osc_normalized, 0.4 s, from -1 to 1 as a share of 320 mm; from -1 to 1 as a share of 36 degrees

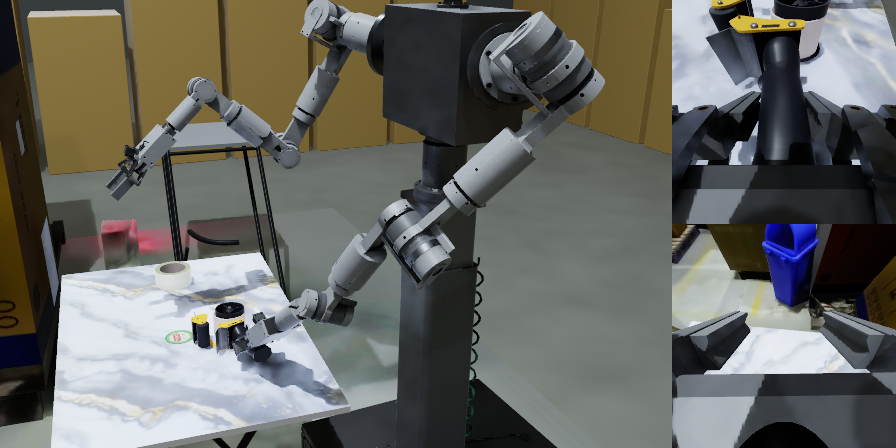R 738 -430 366, 74 3 -68, 2 -100 -2, 74. L 489 -136 27, 16 -75 -64, -98 -21 0, 44. Base. Camera 914 1364 908, -38 -86 -34, -92 40 0

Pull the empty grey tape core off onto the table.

[0.000, 0.000, 0.000, 0.000, 0.000, 0.000, -1.00, -0.017, -0.011, -0.001, -0.002, 0.003, -0.002, 1.00, 0.000, 0.000, 0.000]
